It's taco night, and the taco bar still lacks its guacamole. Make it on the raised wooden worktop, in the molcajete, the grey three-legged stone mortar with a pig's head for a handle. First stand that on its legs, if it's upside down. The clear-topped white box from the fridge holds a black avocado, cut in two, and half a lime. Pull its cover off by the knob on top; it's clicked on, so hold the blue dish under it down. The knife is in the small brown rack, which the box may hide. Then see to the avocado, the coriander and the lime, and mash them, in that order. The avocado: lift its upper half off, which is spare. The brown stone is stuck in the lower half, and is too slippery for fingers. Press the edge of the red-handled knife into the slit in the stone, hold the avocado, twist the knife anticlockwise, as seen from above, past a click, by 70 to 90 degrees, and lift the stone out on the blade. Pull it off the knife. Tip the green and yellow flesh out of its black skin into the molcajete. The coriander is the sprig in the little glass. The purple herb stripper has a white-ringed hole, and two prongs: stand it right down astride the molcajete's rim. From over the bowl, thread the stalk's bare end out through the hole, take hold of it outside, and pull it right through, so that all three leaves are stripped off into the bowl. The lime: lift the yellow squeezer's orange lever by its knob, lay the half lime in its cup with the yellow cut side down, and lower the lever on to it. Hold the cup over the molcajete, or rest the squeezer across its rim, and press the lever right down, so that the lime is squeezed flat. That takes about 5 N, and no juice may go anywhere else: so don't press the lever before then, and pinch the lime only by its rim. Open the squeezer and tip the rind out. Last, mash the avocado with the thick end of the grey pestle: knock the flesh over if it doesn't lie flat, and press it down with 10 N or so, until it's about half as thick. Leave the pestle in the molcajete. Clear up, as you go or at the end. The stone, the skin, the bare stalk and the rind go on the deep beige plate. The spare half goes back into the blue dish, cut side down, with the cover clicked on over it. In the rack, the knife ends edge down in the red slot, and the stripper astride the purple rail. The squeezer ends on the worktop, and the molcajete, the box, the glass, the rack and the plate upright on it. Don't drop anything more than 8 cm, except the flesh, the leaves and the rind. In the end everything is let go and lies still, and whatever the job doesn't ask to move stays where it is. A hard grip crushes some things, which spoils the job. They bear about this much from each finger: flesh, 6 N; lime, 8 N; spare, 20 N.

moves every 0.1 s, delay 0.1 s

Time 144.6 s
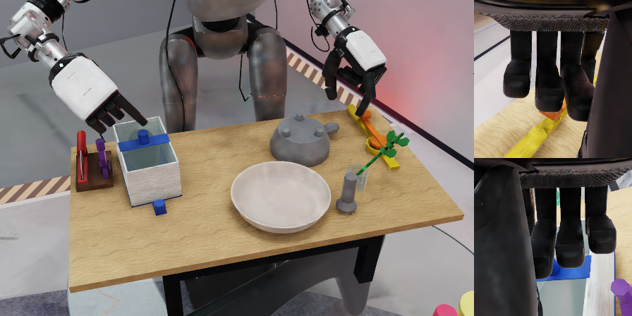C538 R448636463541575552568512428054e423583500 L562654504455583468438496578062e543570556

R513497481488492499500 L490498475496508498500
R511496484490493499500e503515495 L491496476496507498500
R511495485490494498500 L492495477496507498500
R510494486491495498500 L493495477496506498500
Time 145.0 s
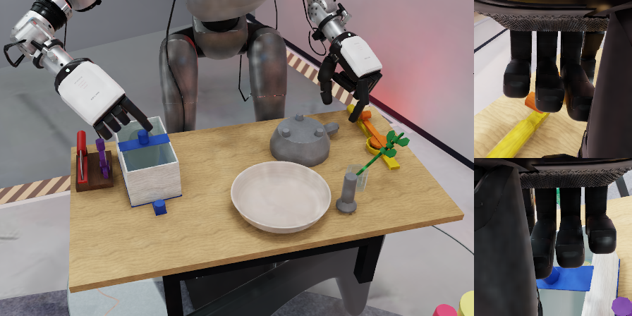C538 R451638461538578550573508432054e423586498 L559656502454584472442495581062e543572556

R509493485491495498500 L494495478495506498500
R509494486491495499500 L494494478495506498500
R509494487491495499500 L495494478495505498500
R507493488492496498500 L497493481495504498500
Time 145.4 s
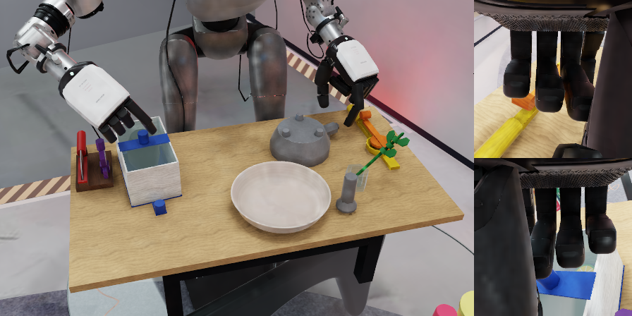C538 R452639459536579549575506434054e424589497 L557658500453584474445495584062e543574556

R506491487493497498500 L499491481495503498500
R505490488493498498500 L500490482494503498500
R506489487493499498500 L501490482494502498500
R506489487493499498500 L500490482494502499500
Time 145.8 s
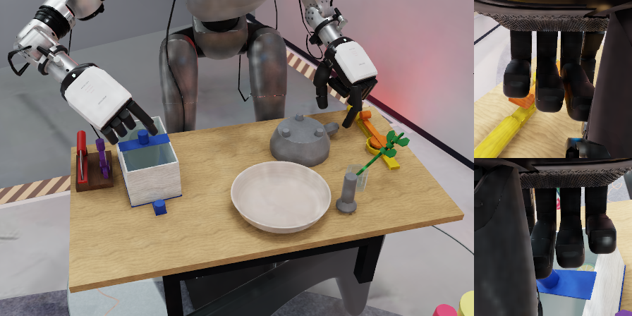C538 R453640459536579550576506435054e424590497 L556658500453585475447495584062e543575555

R506489488493499498500 L501490482494502498500
R504491490494499498500 L501492485495502499500
R503493492495499498500 L501495490497502499500
R502496496497500499500 L501497495
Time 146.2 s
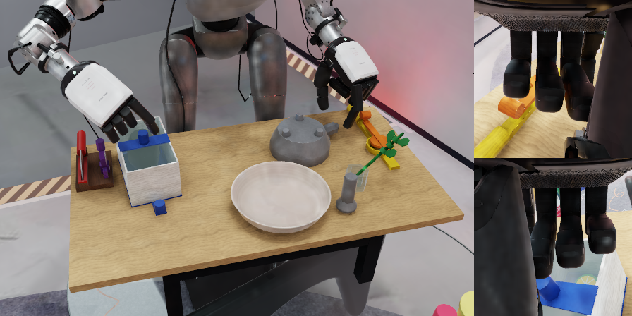C538 R454638457536581546577502436054e424590497 L556656496453584473448499585062e543575555

R500498498 L500498497
hold
hold
hold
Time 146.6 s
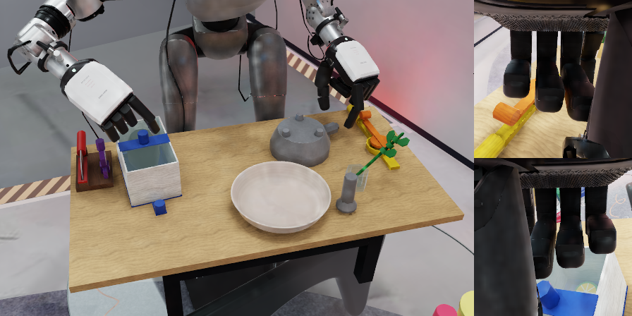C538 R454637456537582544577500436054e424590497 L556656495453584472448500586062e543575555

hold
L498508500500499500500
L496514498
L495516500
L495514502
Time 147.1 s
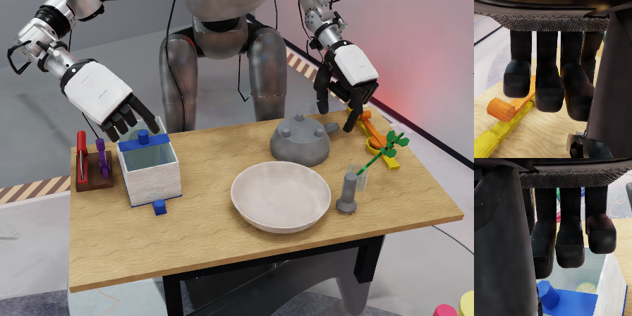C538 R454637456537582544577500436054e424590497 L555658494453584471448500585062e543578555

L496512502501498500500
L496511501
L497509502
L496508501
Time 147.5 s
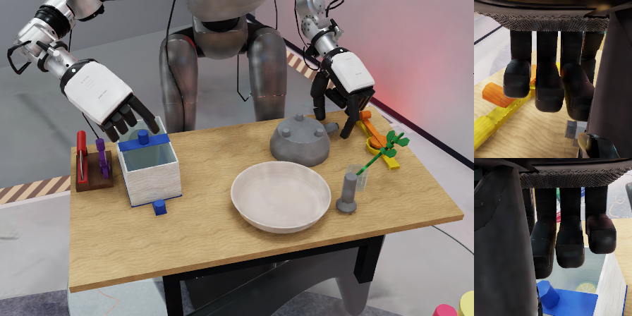C538 R454637456537582544577500436054e424590497 L554662493454584471447500585062e542582554

L496508500
L495508499
L496507501
L497504501500500501460
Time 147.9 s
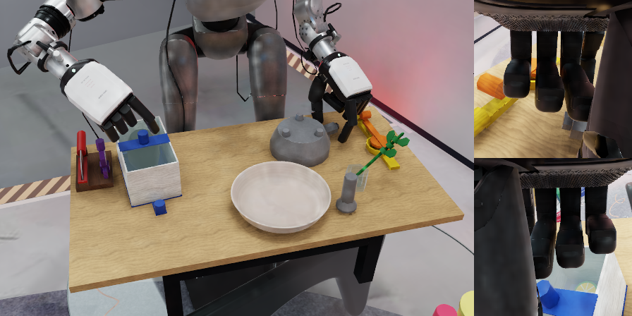C538 R454637456537582544577500436054e424590497 L553665493454584471447500585062e541584554

L498502501500500501460
L498501501500500501469
L499500501500500501485
L499500500500500501485
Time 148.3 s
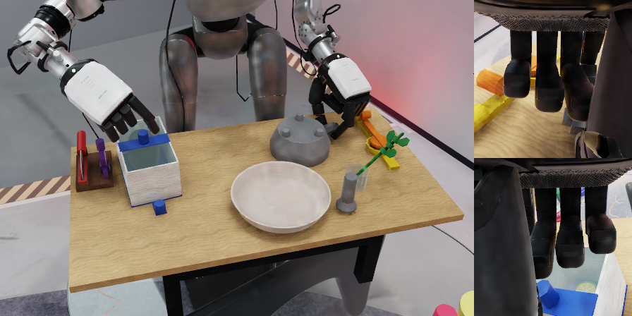C538 R454637456537582544577501436054e424590497 L553665493454584472447500585024e541585553

L499500500500499501485
L499500501
L499500500
hold
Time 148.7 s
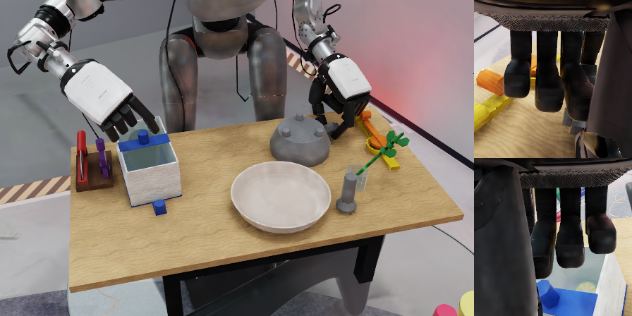C538 R454637456537582544577501436054e424590497 L553665493454584471447499585024e542584554

hold
L498493498501503498490
L498486496501507496490
L497480492502512494490
L498476487501514493490
L498474484501516491490
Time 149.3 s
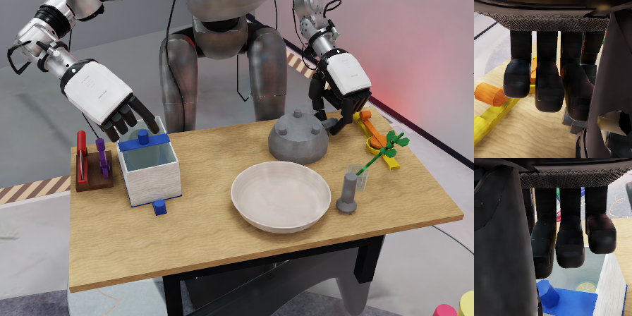C538 R454637456537582544577501436054e424590497 L552661493454586478453498588024e543581554

L498474483501517490490
L498474483502518490490
L498473484502518490490
L500481488501513493490
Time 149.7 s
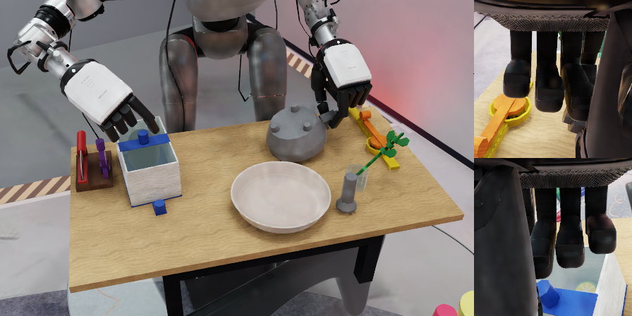C538 R454637456537582544577501436054e424590497 L551653489460591492474497597024e547578554

L502489491499506495490
L503495494498502497490
L503496495498501498490
L502496495
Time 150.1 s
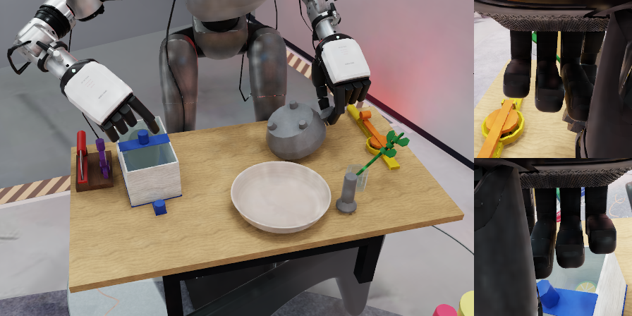C538 R454637456537582544577501436054e424590497 L551651488461592494479497598024e549576554

L503496495
L503497496
L502497496
L501498497
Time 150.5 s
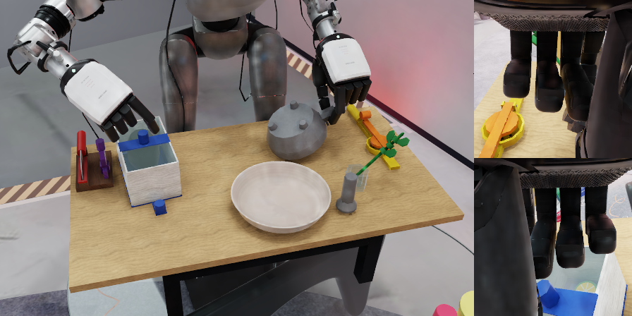C538 R454637456537582544577501436054e424590497 L551650487462592494479498598024e549576554

L501498498
hold
hold
hold
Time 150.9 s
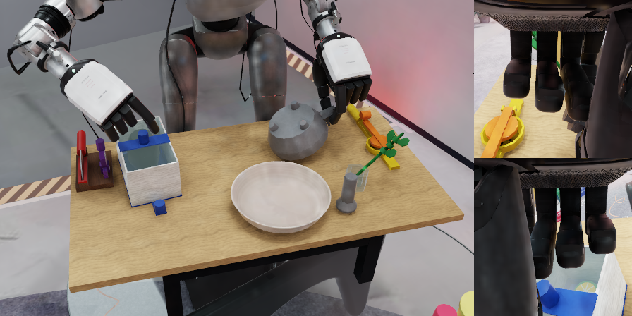C538 R454637456537582544577501436054e424590497 L552650487463592493480499598024e549576554

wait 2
L502497493499506497490
L505493484498513493490
L508490478497518490490
L510489477496519490490
